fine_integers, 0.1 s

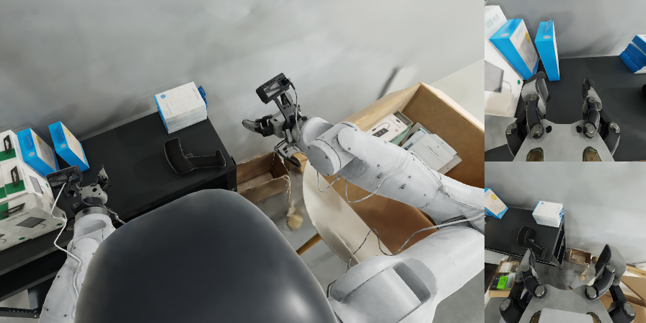R 484 -309 440, 90 17 -40, 18 -98 -1, 119. L 611 165 309, 97 -9 -21, -9 -100 0, 64. Camera 77 -36 1081, 41 -22 -88, -48 -88 0
48440,-30917,43980,-25323,-2287,-16567,11902,61096,16483,30930,23972,-1141,19347,6364

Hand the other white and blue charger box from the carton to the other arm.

46594,-37018,44337,-26231,-304,-16317,11950,58395,14194,33500,23501,-2123,18975,7285
